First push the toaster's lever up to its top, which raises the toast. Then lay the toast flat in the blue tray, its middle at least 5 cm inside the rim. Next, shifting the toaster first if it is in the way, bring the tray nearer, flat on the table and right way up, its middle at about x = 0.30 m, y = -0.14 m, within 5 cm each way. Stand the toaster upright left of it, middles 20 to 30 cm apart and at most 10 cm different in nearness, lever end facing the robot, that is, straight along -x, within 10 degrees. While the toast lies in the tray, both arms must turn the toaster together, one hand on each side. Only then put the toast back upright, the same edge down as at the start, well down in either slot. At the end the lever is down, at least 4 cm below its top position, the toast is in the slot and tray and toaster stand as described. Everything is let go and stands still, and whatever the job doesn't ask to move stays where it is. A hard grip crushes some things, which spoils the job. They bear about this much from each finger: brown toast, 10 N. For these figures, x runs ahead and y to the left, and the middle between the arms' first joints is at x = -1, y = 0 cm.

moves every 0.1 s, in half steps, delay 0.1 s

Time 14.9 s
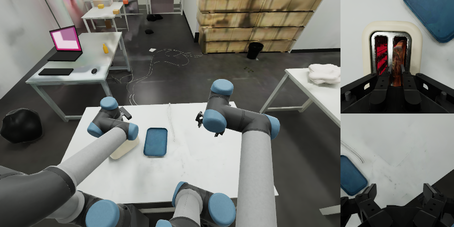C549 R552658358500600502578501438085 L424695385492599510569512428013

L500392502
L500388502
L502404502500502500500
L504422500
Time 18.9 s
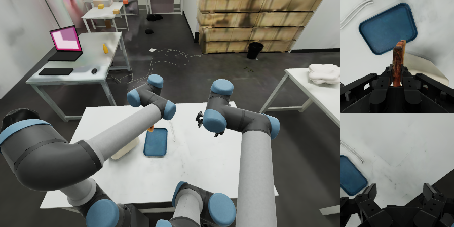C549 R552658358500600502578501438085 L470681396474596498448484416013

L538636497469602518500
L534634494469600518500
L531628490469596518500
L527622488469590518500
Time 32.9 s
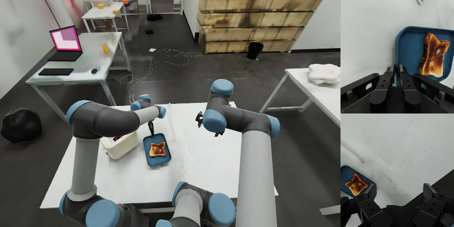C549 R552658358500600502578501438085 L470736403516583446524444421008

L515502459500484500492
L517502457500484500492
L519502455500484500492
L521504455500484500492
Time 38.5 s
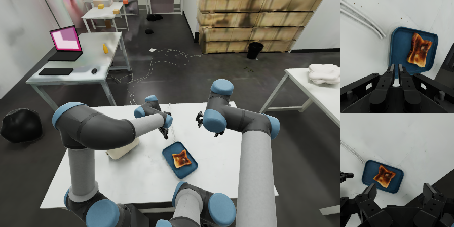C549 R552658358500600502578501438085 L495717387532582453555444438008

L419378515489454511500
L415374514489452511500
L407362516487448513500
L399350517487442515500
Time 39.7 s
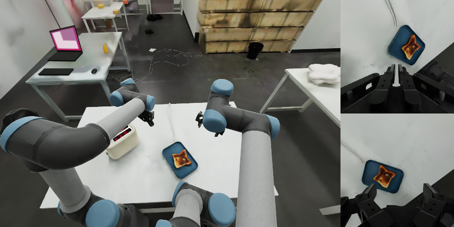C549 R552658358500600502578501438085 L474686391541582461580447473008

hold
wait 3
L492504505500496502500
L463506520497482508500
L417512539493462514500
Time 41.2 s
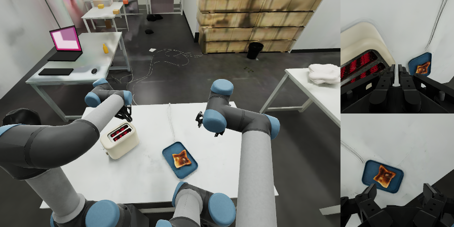C549 R552658358500600502578501438085 L430690404544587479586466539008

L277526505477406521500
L328522499481428517500
L386516496487452511500
L432512498492472505500
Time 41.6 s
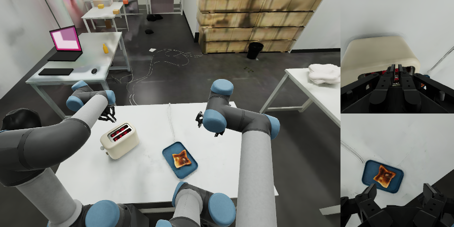C549 R552658358500600502578501438085 L405692405543589487568477570008

L464508500496486504500
L482508501498492502500
L492506501
L496506502
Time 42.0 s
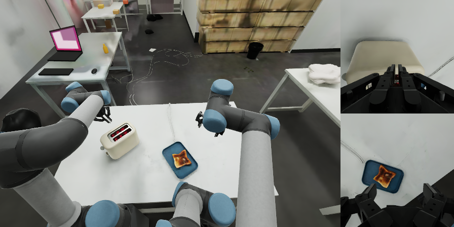C549 R552658358500600502578501438085 L401692405543589488564479574008

L498506500
L498506500
L500504498
hold
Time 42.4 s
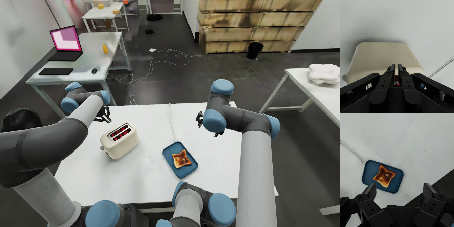C549 R552658358500600502578501438085 L401693405543590488563479575008

hold
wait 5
R493502508502496500500
R476510528504486502500
R446522561510470503500
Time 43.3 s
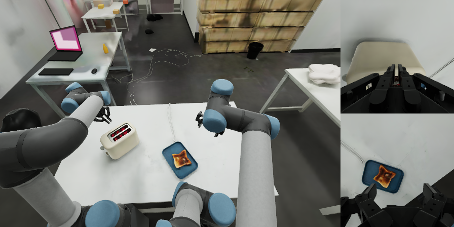C549 R552658358500600502578501438085 L401693405543590488563480575008

R406538594514450505500
R356554623520430507500
R298572639523412510500
R328562609519426509500
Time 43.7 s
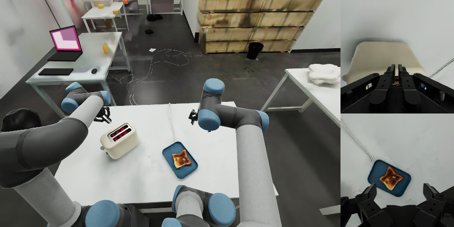C549 R542662368498600508588506453085 L401693405543590488563480575008

R283574602523416512500
R238588585525406514500
R282572560519424511500
R233588540523412514500
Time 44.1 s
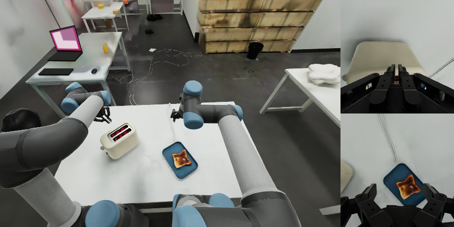C549 R517670382489598515598513488085 L401693405543590488563480575008

R298566519515436511500
R254582496519424513500
R218594463521414515500
R266580462517428513500
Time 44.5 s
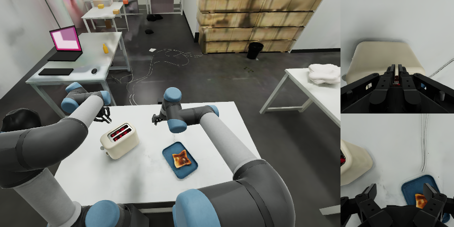C549 R489679386479596518596517520085 L401693405543590488563480575008

R244588431519422515500
R314566440513442511500
R301572417515438513500
R304574401515438513500
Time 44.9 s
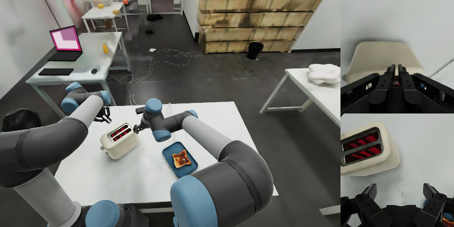C549 R460689380468593517584520550085 L401693405543590488563480575008

R315572394513440513500
R348562406511450511500
R396544431507466509500
R439528456504480504500
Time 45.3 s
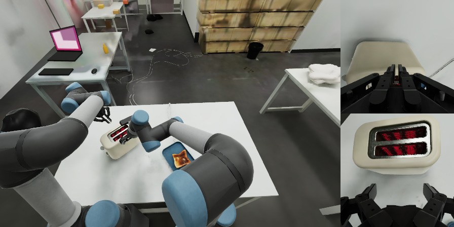C549 R437697368459590513567520571085 L401693405543590488563480575008

R470516476502488502500
R485510487
R493506491
R496506496
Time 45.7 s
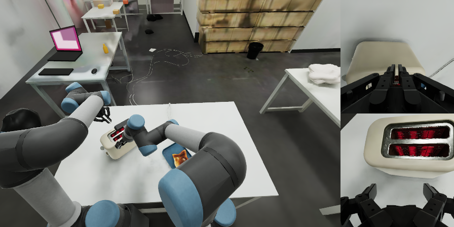C549 R433699365457589512564520574085 L401693405543590488563480575008

R498504498
hold
hold
hold
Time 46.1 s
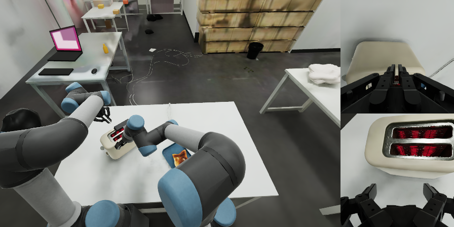C549 R433699365457589512563520575085 L401693405543590488563480575008

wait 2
R498510502500502500460 L500512498
R494520506500502500460 L500524498
R489530507500502500460 L502536496
R487536509500502500460 L503544492
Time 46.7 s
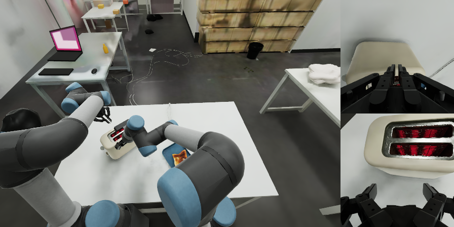C549 R432701365457589512563521574070 L401694405543590489563479574008

R485538509500500500460 L505550490
R485538509500500500460 L505550490
R485534509500500500463 L505548490
R487532509500500500464 L505546490
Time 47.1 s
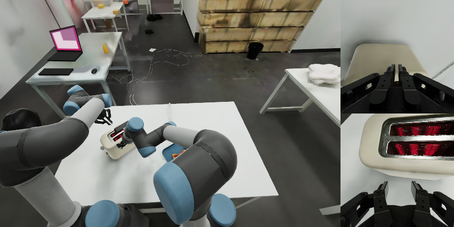C549 R431705366457590512564521574037 L401698404543590489563479574008

R487528509500500500477 L503542492
R487524509500500500491 L503540492
R489518507 L503532492
R492510505 L503530492
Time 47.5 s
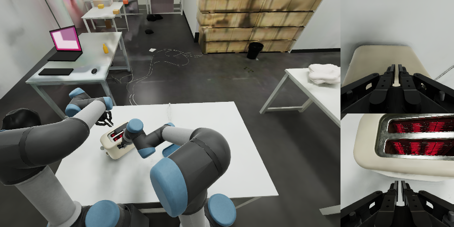C549 R430709366457590511563521574007 L401703403543590489563479574008

R496504506 L503528492
R496500504 L502528494
R498498504 L504526494
R498496504 L504526494
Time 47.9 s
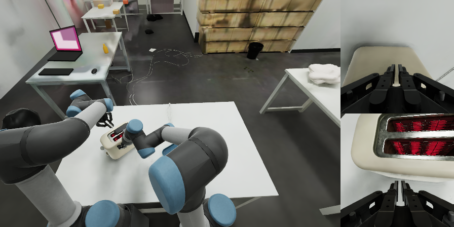C549 R429710367457590511563521574007 L401705403543590489563479574008

R498496504 L504524494
L502522494
L502522494
L502520494
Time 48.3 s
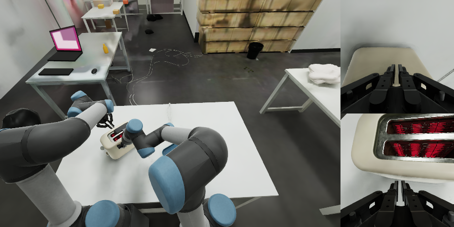C549 R429710367457590512564521574007 L402707403543590489563479574008

L502518494
R498498502 L505512492
R496496504 L507508488
R494494506 L509504487
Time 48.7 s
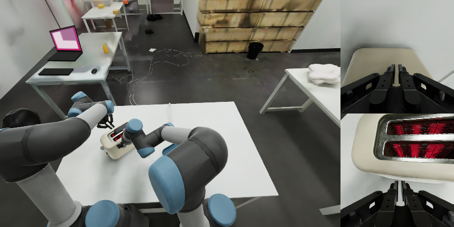C549 R429710367457590512564521574007 L402708403543590489563479574008

R493494508 L511500487
R493494508 L509498489
R496496506 L509498491
R496498504 L507498492
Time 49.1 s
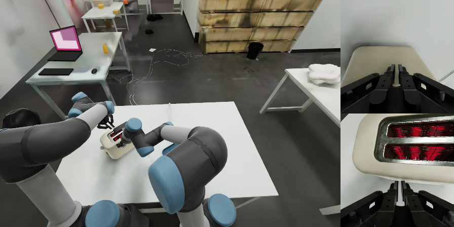C549 R428709368457590512564521574007 L403708401543590488563479575008

L504500494
L504500494
L502502494
L502502494
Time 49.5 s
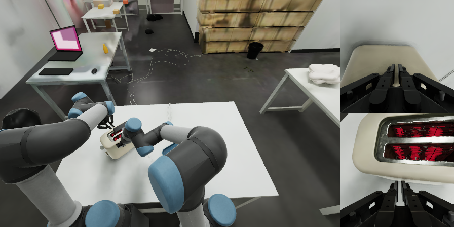C549 R428709368457590511564521574007 L403708401543590489563479575008

R500498504 L502502494
R498498504 L502502496
R498498504 L502502496
R498496506 L505500492
R495494508 L507498490
R495488508 L507492490
R495480508 L507488490
R495456508 L507466492
R495432508 L507444492
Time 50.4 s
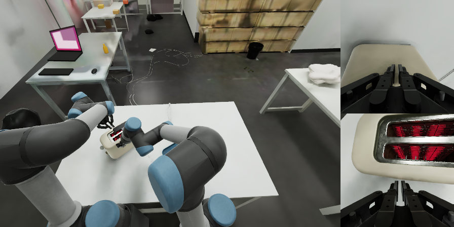C549 R428709368458590511564521574007 L403707401543590489563479574008

R508434507504496502500 L513450487498496498500
R520444507504490504500 L519460483498490498500
R530458506504486504500 L526476478498486498500
R538470506504482504500 L530488474498482498500
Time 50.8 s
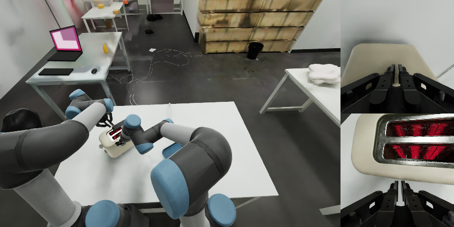C549 R429704368458590510563521575007 L404701401543590490562479575008

R544478505504480504500 L532496472498480498500
R538482505504482502500 L530500474496482498500
R540484505504480502500 L530502472496482498500
R540484505504480502500 L532504472496482498500
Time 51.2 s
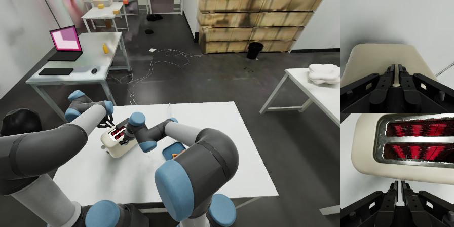C549 R434703368457590506557521580007 L406700398543590494556479580008

R542484505504478502500 L534504470498480498500
R544484505504478504500 L536504470498480498500
R546486505504478504500 L538504468498478498500
R538486505504482504500 L532502472498482498500
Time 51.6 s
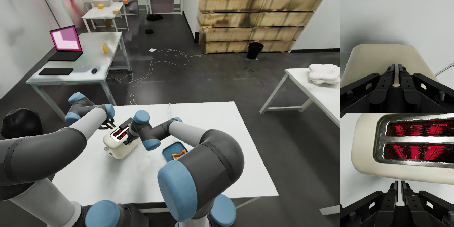C549 R439702368457590503550521584007 L409700396544590497549479584008

R538486505504482504500 L534502472498482498500
R538486505504480504500 L534502472498482498500
R542486505502478504500 L538502470498480498500
R544486505502476504500 L540504469498478498500
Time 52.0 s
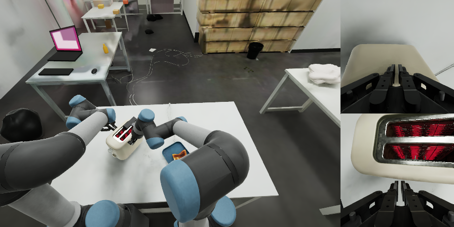C549 R444702368457590499543521588007 L412700393544590501542479588008

R544486505502476502500 L540504469498478498500
R534486504504482502500 L534504472498482498500
R534486504504482502500 L534502472498482498500
R534488504504480504500 L536502472498482498500
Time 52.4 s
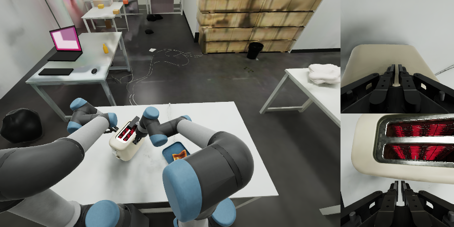C549 R450702369457590495535521591007 L415700391543590505534479592008

R538488503502478504500 L538502470498480498500
R542488503502476504500 L542502469498478498500
R542488503502476504500 L542504467498478498500
R542488503502476504500 L542504467498478498500
